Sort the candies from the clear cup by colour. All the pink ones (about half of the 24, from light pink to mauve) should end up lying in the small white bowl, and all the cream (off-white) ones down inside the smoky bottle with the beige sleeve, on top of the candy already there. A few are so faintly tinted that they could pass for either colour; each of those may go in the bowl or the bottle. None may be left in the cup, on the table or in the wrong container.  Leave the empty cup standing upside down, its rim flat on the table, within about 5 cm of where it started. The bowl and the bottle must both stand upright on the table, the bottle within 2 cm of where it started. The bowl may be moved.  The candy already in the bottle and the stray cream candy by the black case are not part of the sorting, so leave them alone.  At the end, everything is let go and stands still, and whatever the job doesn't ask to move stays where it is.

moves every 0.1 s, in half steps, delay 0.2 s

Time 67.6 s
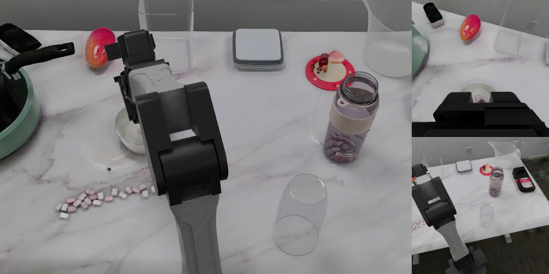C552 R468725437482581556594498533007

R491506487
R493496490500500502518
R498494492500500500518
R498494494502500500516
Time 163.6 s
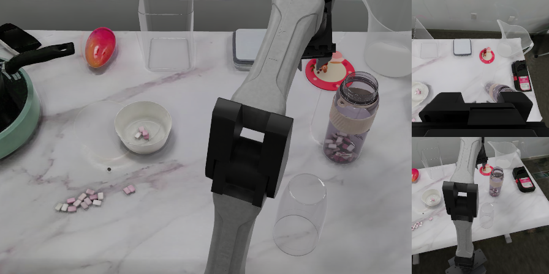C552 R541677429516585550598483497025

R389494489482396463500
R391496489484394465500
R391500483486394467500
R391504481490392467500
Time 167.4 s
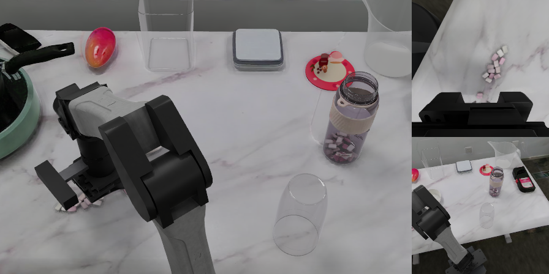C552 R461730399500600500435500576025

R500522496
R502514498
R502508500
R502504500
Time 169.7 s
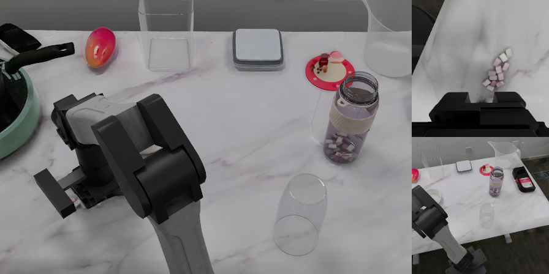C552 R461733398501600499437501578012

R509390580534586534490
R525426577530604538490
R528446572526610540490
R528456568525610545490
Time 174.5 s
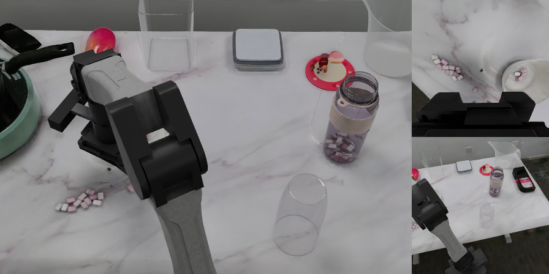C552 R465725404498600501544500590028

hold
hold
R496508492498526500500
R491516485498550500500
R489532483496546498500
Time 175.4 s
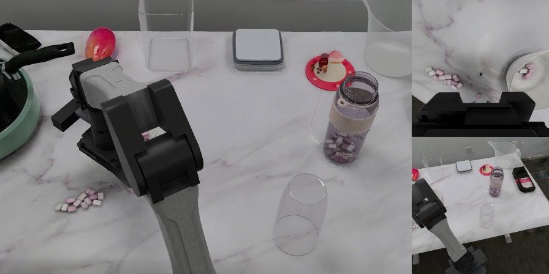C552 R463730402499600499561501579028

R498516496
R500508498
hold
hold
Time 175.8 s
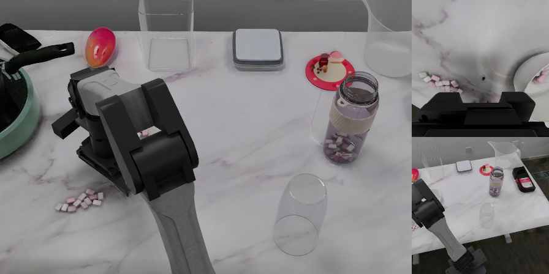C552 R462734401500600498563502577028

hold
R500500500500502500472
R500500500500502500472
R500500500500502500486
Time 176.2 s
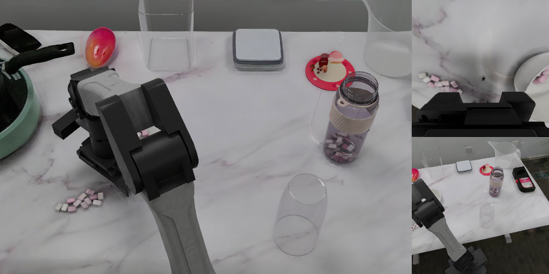C552 R462735401500600498564501577021

R500500500500500500493
R500500500500500500493
R500500500500500500493
hold
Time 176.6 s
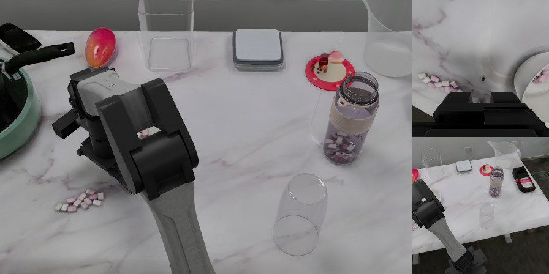C552 R462735401500600498564501576007

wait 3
R496472508508500506493
R493444514517500509493
R492404527521504513493
R492366539525508515493
R497366586544526525493
R504382632562544536493
R529412651569558542493
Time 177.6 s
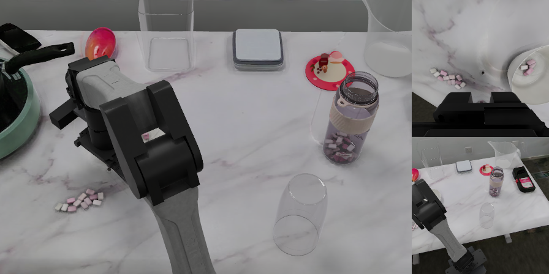C552 R461725402497600503566500575007

R545432648567564542493
R547478615552560539493
R545522583536556536493
R524554533510540525493
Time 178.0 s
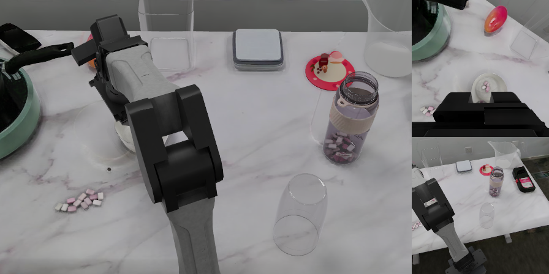C552 R463715430482587545585491552007

R506564498493526514493
R497556486489514509493
R497546486488510505493
R496524492494506502493
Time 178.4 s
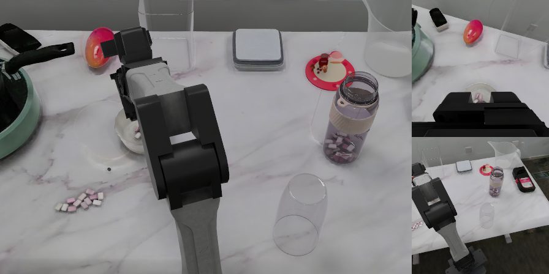C552 R466722437481580557594498534007

R496510498
R496504498500502502519
R500504498498500500519
R500502500498500500517
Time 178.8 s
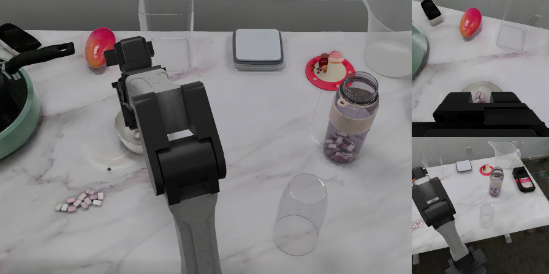C552 R466727435482582554595501531008

hold
hold
hold
R500496502
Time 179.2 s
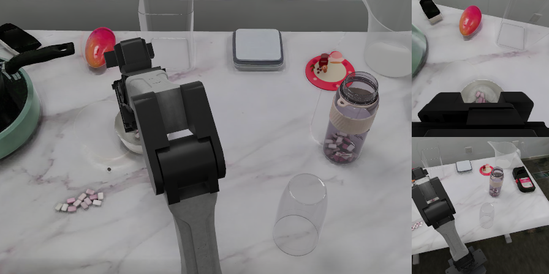C552 R466728435482582554595501531026

hold
R500496502
R500494504
R500494504
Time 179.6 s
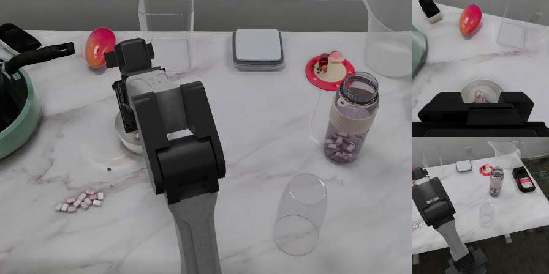C552 R466728435482583553595501531026

R500494504
R500494504
R500494504
R500494504
R498460508510500503500
R497422514520500507500
R490390493507518516500
R484362471493534524500
R473372454480558535500
R463394444475576544500
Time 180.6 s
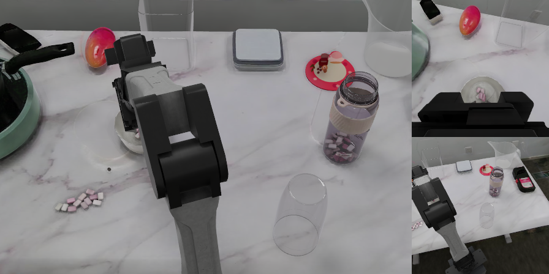C552 R466723431483585550596503527026

R464426430466590542500
R463444426462600540500
R466448434464606534505
R468448440468610528505
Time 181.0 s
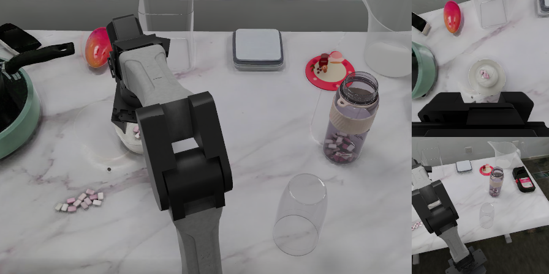C552 R464712418487593535598518488026

R465468450469610520507
R461492454469608512500
R458528472476582505500
R461558484480558501500
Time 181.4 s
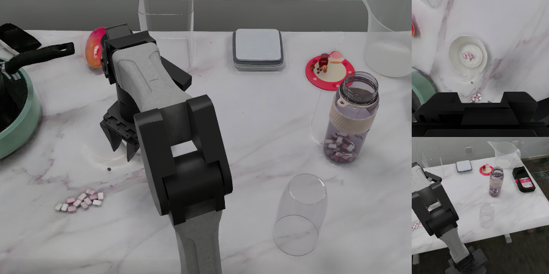C552 R461711405494599515576514437032

R473572488484534497500
R483570485484522497500
R487548489492512498500
R490534493496508498500
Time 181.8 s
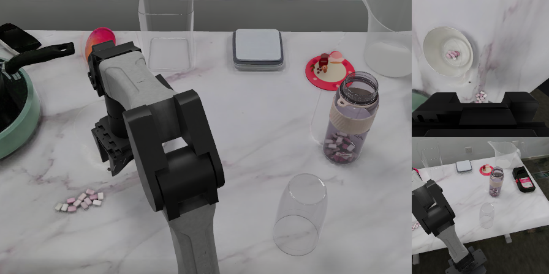C552 R456718402497600506555506417033

R491528489496504498500
R493526488
R497520490
R502514492
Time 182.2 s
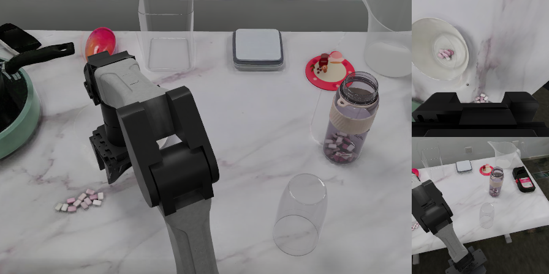C552 R454723402498600504552504415033

R502512492
R502512494
R502510494
R502510494
R502510494
R502510494
R502510494
R502508494
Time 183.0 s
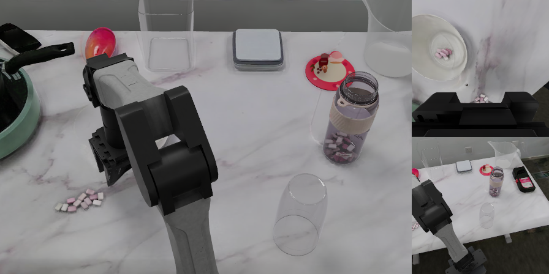C552 R454724401499600503552504414033

R500506496
hold
hold
hold
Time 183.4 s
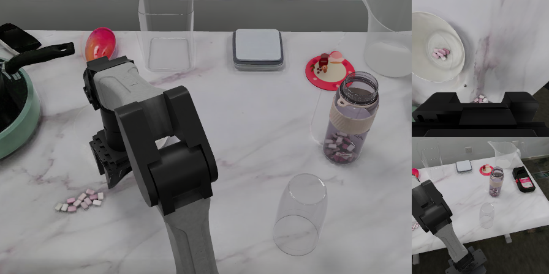C552 R454725401499600503552503414033

hold
R496506498
R490512497498498500500
R486528493496498498500
R485540489494500498500
R489540489494502498500
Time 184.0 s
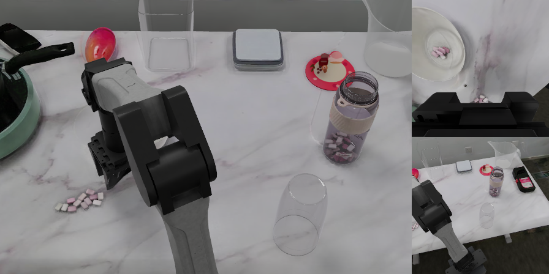C552 R453726401499600503552503415033

R493532490494504498500
R494522496
R494516500
R496508500
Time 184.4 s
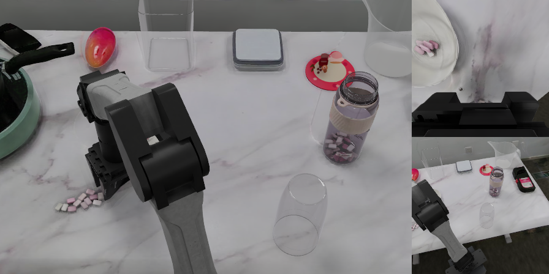C552 R451733399500600500552500415033

hold
hold
hold
R492498496500498500500
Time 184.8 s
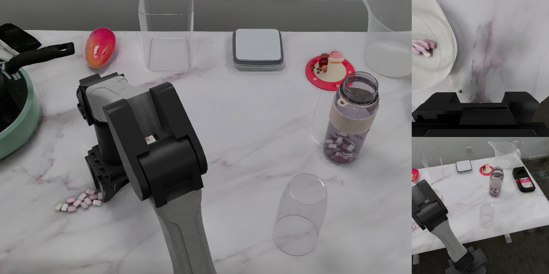C552 R451734399501600499551499414033

R485498491500496500500
R488498493
R494500496
hold
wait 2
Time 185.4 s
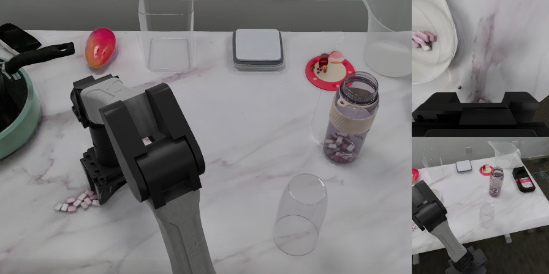C552 R449734398501600499553499415033

hold
R500506502
R500512502
R502512500
R504508496
R504506496498500500467
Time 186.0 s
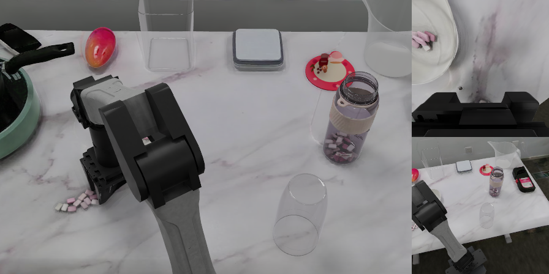C552 R449735398500600500553500415033

R504506496498500500467
R506506492496500498481
R507506490496500498488
R508506492496498498488
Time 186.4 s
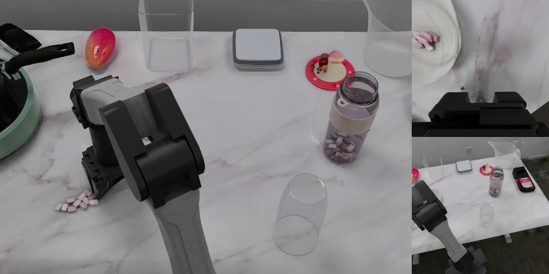C552 R448735399499600501552502415013

R507506490496498498488
R507506490
R507506490
R507506490
R507506490
R508506492
R508506492
R508504492
R506504492
R506506492
R506506492
R502476500504500504490
R498448504512500507490
R497402518512498507490
R492356537515498509490
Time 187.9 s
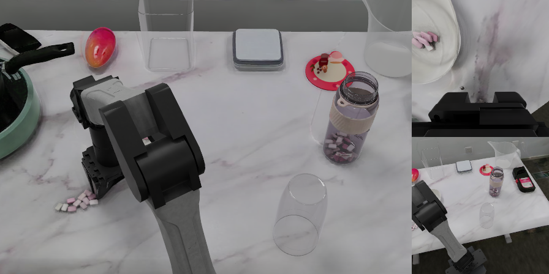C552 R448735399499600502552502415013

R496316572525496513490
R508296594535492518490
R546304597539490518490
R574320594541486514490
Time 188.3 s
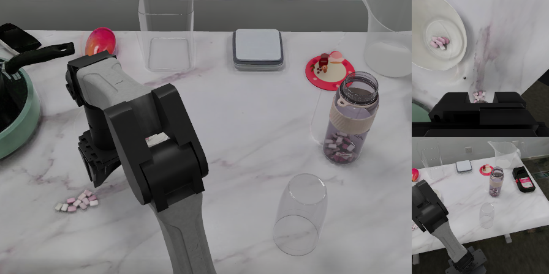C552 R449719400501600499554499416013

R601344588543482507490
R617360585544478503490
R635378576544474497490
R646390569546472491490
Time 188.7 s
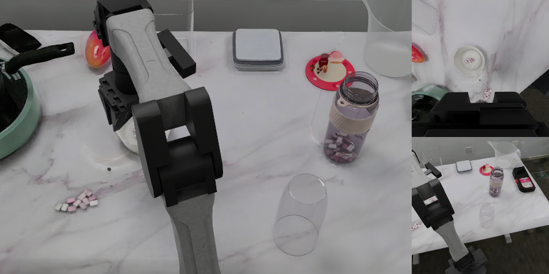C552 R462696414496599513555513418013

R654406559543472483490
R659414551541472480490
R665416542540474474490
R670422536540474470490
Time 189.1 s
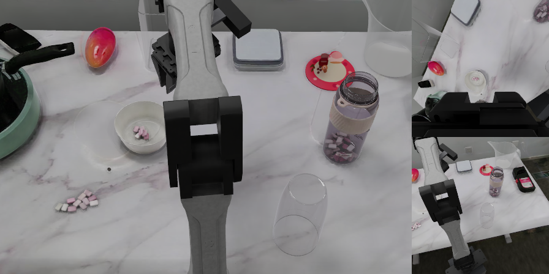C552 R486684425497596529562524425013

R672430522534476464490
R673430510532476460490
R674430498529478456490
R678432487525480454490
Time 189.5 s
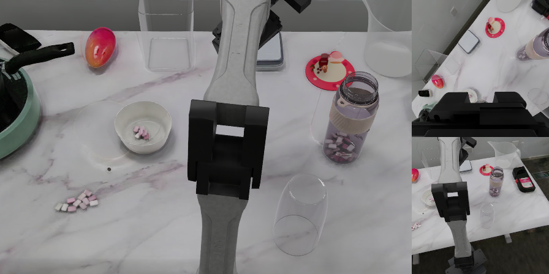C552 R514678430507590542570526434013

R677432471519482451490
R674432461517484449490
R670442458513484449490
R667454450507486449490
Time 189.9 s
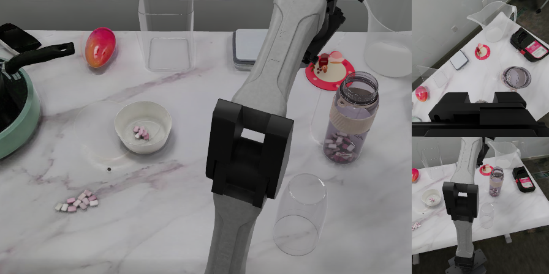C552 R543676429520584550578517440013

R616490467500488464490
R568518492497490480490
R524520507495492490490
R507518516498494496490
